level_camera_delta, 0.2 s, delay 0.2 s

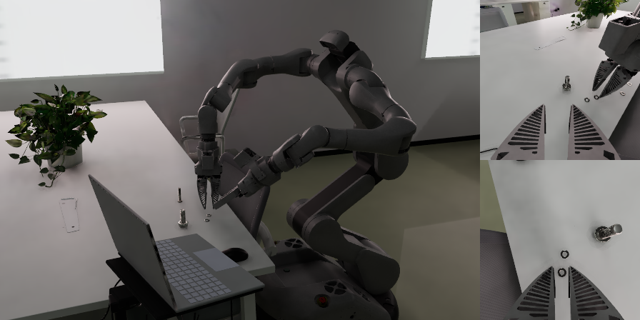R -114 781 1653, 1 98 -21, -100 0 -4, 25. L -63 686 1475, -69 65 32, 41 0 91, 46. Camera 829, 0 34 94, 100 0 0

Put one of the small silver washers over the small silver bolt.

R498503500500500500499 L500500500500500500501
